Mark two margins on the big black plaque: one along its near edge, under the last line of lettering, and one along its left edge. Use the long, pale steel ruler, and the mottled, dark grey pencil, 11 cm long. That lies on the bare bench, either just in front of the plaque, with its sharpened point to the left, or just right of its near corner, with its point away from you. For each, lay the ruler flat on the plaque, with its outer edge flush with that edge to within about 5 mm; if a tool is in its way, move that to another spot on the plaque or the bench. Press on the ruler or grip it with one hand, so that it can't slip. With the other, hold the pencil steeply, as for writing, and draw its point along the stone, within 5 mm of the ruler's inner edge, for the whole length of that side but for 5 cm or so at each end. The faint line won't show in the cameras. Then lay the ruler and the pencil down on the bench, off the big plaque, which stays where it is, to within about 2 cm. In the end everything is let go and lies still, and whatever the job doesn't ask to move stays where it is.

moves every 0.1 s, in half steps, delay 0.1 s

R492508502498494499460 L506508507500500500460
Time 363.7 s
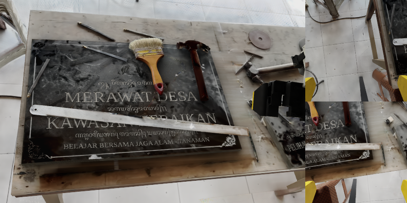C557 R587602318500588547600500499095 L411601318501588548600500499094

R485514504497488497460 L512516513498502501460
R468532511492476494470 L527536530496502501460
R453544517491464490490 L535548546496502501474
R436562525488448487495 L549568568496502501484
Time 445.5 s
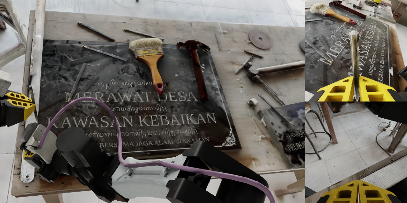C557 R458662304416545530533501594000 L460648328591525534541468415005

L499504498
L499504498
L500504500
L500504500
L500504500
L500504500
L500504500
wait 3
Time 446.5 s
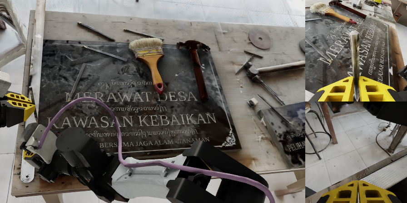C557 R458662304416545530533501594000 L460648327590525535541468415005

hold
hold
R500506500
R500510500
R500520500
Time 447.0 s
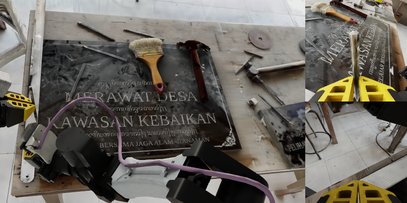C557 R458662304416545529533501594000 L460648328590525535542468415005

R500524500
R500518500
R498512501
R498508501
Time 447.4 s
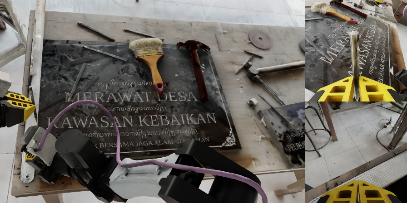C557 R458666304417547529533501594000 L460648328590525535542468415005

R500512500
R500512500
R502512499
R501512498
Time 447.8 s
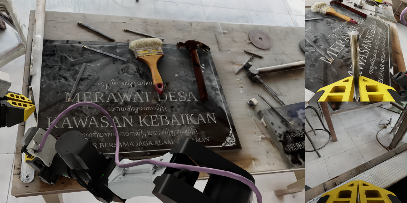C557 R458668305416546529533501594000 L460648328590525535542468415005

R502510499
R503510497
R505508497
R505508497
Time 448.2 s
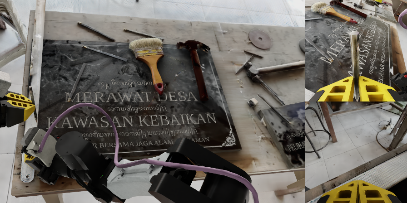C557 R457669305416545529533501594000 L460648328590525535542468415005

R505508497
R505508497
R505508497
R505508497
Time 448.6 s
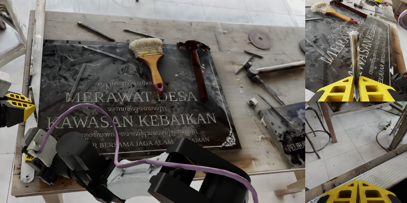C557 R458668305416545530533500594000 L460648328590525535542468415005

R505508497
R503508497
R503508497
R503508497
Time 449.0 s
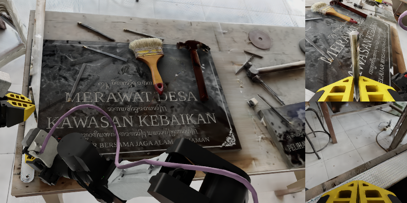C557 R458669305415544530533500594000 L460649327590525535542467415005

R503508497
R503508497
R501508498
R501508498
R501508498
R501508498
R501508498
R501506498
R502506499
R502506499
R501506498
R502506499
R502506499
R502506499
R502506499
R511526495495500491500 L500502494
R520546490492500486500 L503504487
R529564486488500478500 L504506470
R538582481484500471500 L507504457
R546596477483500467500 L507506455
R553608475479500462500 L507506463
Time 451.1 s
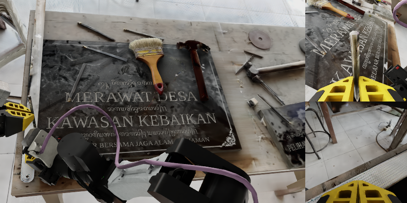C557 R458669305415544530533500594000 L461651320590526534542465416005

R557616472479502460500 L506506476506500500495
R557614472479502460500 L504506484506500500495
R557614472479502460500 L504506491508500500495
R556614470479500460500 L502506493508498500495
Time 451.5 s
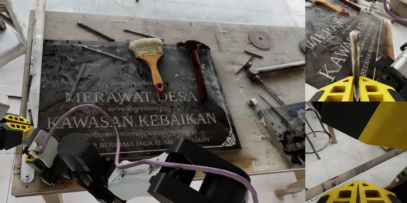C557 R458669305415544530533500594000 L461653315591526533541464416005

R556614470479500460500 L501504498509498502495
R556614470479500460500 L502506499507498502495
R556614470477500461500 L502508499
R556614470477500461500 L502512499
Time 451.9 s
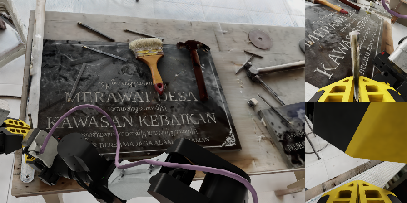C557 R458669305415544530533500594000 L461654314590526535542466416005

R557614472479500460500 L502512499
R557614472479500460500 L503514497
R557614472479500460500 L504512499
R557614472479502460500 L502508499
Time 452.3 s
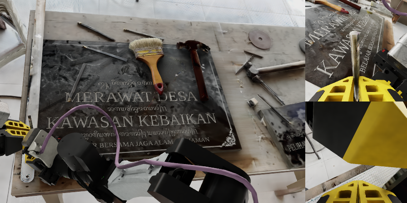C557 R458669305415544530533500594000 L461655313590526536543467416005

R557614472477502461500 L502506501
R557614472477502461500 L502506499
R556614470479500460500 L502506499
R556614470479500460500 L502506499
R556614470479500460500 L502506499
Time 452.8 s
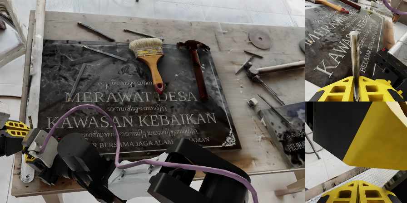C557 R458669305415544530533500594000 L462655313590526535542467416005

R556614470477500461500
R556614470477500461500
R556614470479500460500
R557614472479500460500
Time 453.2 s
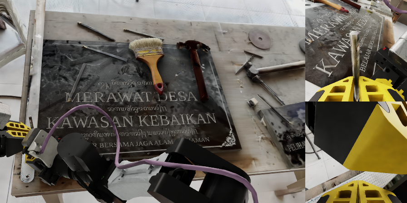C557 R458669305415544530533500594000 L462656313590526535542467415005

R557614472479500460500 L501508502
R557614472479500460500 L501514502
R557614472477502461500 L499516498498500501495
R557614472477502461500 L499512496498500501495
